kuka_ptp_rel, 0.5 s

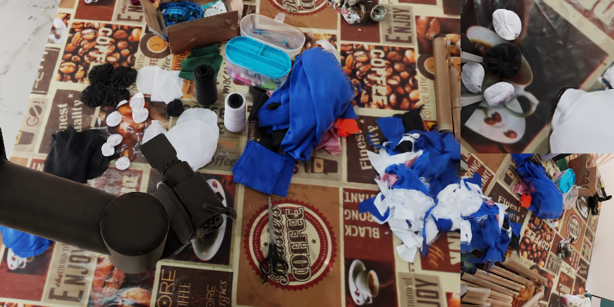R joints 23 -21 -63 -153 11 74 95, 252 -436 216, 73 31 -61, 38 -93 -1, 107. L joints 100 144 69 -136 162 -50 75, 277 56 12, 1 0 -100, 57 -82 0, 36. Camera 153 3 711, 35 -1 -94, -1 -100 0

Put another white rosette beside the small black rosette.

L: PTP_REL {A1 -1.94, A2 -0.89, A3 1.80, A4 -2.14, A5 1.37, A6 -0.44, A7 2.12}
L: GRIP(36.6)
